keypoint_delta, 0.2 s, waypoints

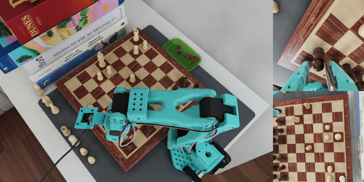R -37 492 160, -10 99 3, 18 -1 98, 10. Camera 559, 0 89 45, 100 -1 0

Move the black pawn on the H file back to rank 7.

R503507498500500510496500490
